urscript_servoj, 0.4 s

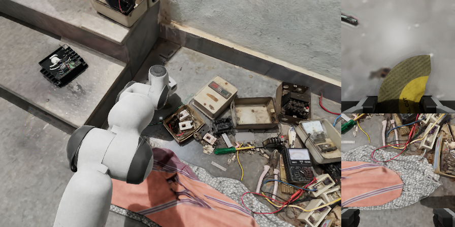R joints 0 -39 1 -158 0 121 46, 336 -255 329, 2 -1 -100, 1 -100 1, 78. L joints 8 56 5 -84 -6 141 -11, 692 413 14, 1 1 -100, 95 -31 1, 45. Camera 263 118 1000, 37 20 -91, 50 -87 1
servoj([0.0033, -0.6754, 0.0161, -2.7590, -0.0050, 2.1084, 0.7949]) # right
rq_move(0) # right
servoj([0.1415, 0.9803, 0.0874, -1.4630, -0.1134, 2.4536, -0.1935]) # left
rq_move(106) # left

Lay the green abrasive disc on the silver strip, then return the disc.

servoj([0.1396, 0.9755, 0.0894, -1.4719, -0.1117, 2.4536, -0.1952]) # left
rq_move(117) # left
